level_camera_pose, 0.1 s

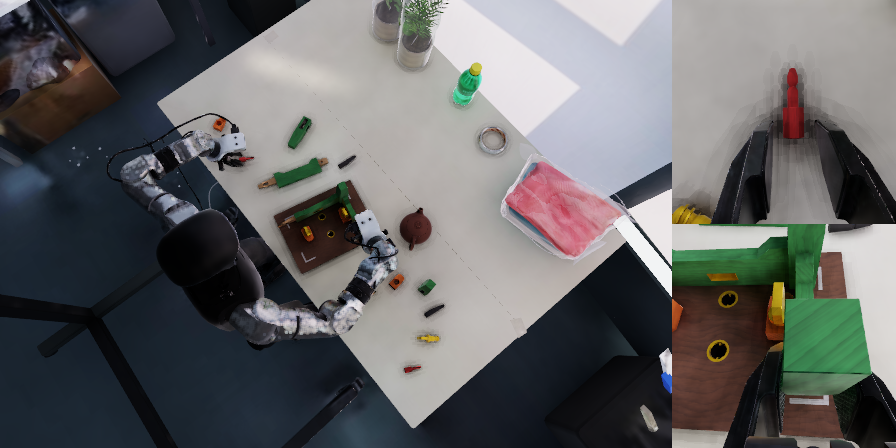R 54 1203 325, -36 61 70, 89 0 45, 26. L -287 1243 528, 49 86 10, 20 -1 -98, 27. Camera 1257, -1 97 26, 100 1 0
R514801331464561570589500545026 L428811382549586510520499402027

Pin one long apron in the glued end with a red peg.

R514801331464561570589500546000 L429811382550586510520500402000
